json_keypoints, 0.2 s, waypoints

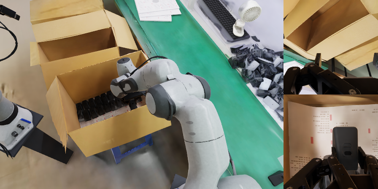R 387 -10 -131, -21 -19 -96, -70 71 1, 38. L 350 533 397, 49 1 -87, 0 100 1, 87. Camera -73 -268 962, 44 18 -88, 39 -92 0
{"right": {"points": [411.6, 12.6, -15.9, 407.3, -31.0, -131.3, 366.6, 10.1, -130.8]}, "left": {"points": [291.3, 532.2, 502.1, 349.9, 586.4, 397.7, 349.4, 479.3, 396.8]}}

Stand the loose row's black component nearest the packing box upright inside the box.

{"right": {"points": [414.0, 15.1, -58.6, 397.7, -15.9, -173.9, 383.5, -1.8, -173.9]}}
